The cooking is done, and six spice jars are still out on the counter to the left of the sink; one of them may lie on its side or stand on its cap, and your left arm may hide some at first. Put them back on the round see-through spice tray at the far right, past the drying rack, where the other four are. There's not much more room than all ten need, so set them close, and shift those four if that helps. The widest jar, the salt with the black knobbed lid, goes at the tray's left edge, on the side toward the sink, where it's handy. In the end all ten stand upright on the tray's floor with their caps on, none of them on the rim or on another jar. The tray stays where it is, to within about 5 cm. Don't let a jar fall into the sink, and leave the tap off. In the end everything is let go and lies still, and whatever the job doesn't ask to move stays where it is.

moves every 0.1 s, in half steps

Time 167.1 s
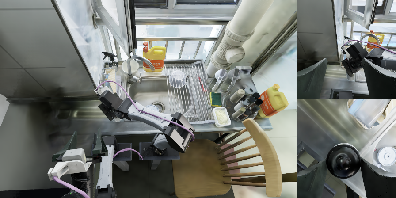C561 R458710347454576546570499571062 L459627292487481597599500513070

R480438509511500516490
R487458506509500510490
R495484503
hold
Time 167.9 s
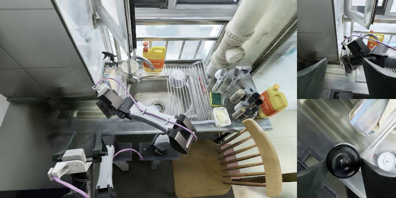C561 R456704348450571549570500571062 L459627292487481597599500513070

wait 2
R515498505500506500490
R533492510500510500490
R558484518500518500490
R575476527500524502490
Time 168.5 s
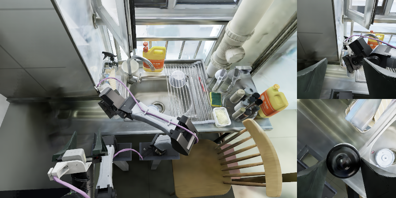C561 R461703348453572551573500568062 L459627292487481597599500513070

R586472533501530504490
R588474533502530502490
R586478531502530502490
R586480531500530500490
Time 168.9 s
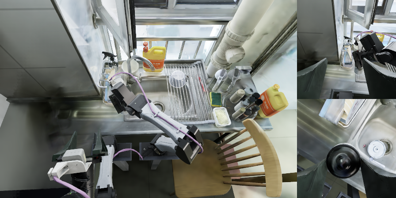C561 R475698353461572558583500556062 L459627292487481597599500513070

R586478529500528500490
R584476528502528502490
R580470528504526503490
R581470526502522502490
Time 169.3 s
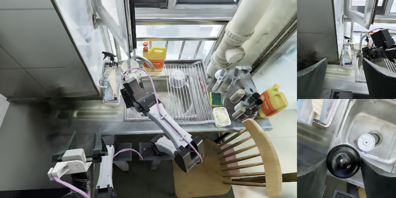C561 R489694358473572564592500539062 L459627292487481597599500513070

R577474523502520502490
R578478521500520502490
R576478517500518502490
R574480517500518502490
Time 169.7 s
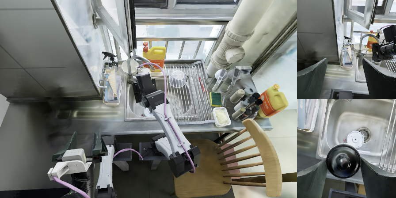C561 R504691362485572568597499522062 L459627292487481597599500513070

R575480515502516502490
R575482513500516502490
R573482510500516502490
R573484510500516502490
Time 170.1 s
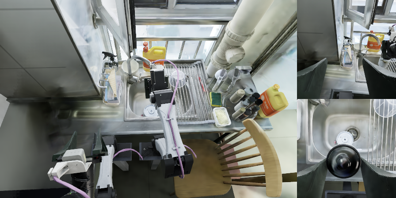C561 R518687365496571570600499506062 L459627292487481597599500513070

R573488510500516502490
R573492510498514502490
R573496510495514503490
R573498510497514504490
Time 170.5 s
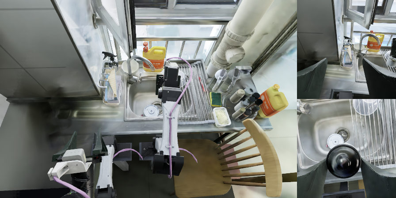C561 R533685367507571570600499491062 L459627292487481597599500513070

R571498510497514504490
R574498508499514504490
R576498509499516504490
R576500509499516504490
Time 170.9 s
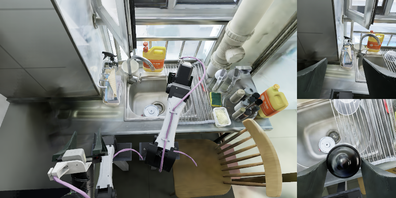C561 R547684367518572567597499476062 L459627292487481597599500513070

R575498511501516504490
R579496511502516502490
R579496511504516503490
R579496511504516503490
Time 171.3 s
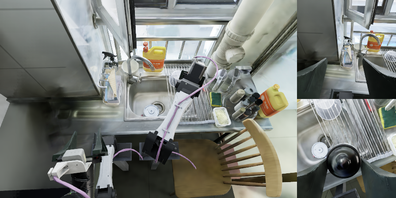C561 R561683368527572563593498462062 L459627292487481597599500513070

R582496510504516503490
R580498509504516503490
R582496510504518503490
R584496508503518505490
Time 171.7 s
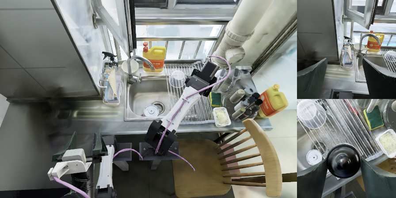C561 R575683368535573559587498450062 L459627292487481597599500513070

R586496508504520503490
R588498507504522503490
R588500507504524503490
R588500505504524503490
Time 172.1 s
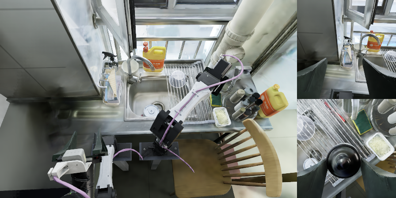C561 R589682370542572555580499440062 L459627292487481597599500513070

R593500502504526503490
R593500500504528503490
R594502498504530503490
R596506498502530500490
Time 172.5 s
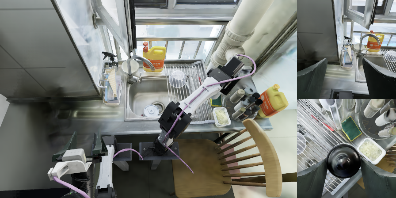C561 R603682371549573549571500429062 L459627292487481597599500513070

R598508496502530500490
R596508496502530500490
R596512494502532500490
R597514492502532502490
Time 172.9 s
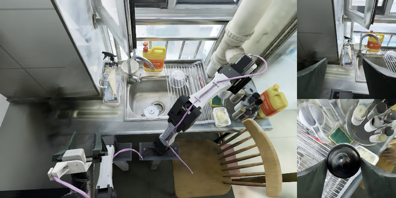C561 R618683372556572541560499420062 L459627292487481597599500513070

R591518491502530502490
R565516487502524502490
R551520484501520504490
R547516488502518502490
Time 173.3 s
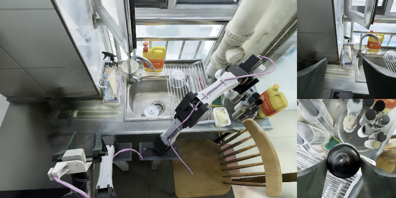C561 R628684373560572535551500414062 L459627292487481597599500513070

R549516488502518502490
R543520485500516502490
R537520484499514504490
R531518483499512504490
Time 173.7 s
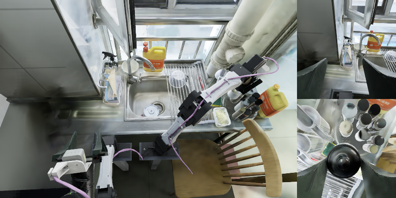C561 R633686373562572531545500411062 L459627292487481597599500513070

R529514485500512502490
R529514485500510502490
R529514485500510502490
R527516484499510504490
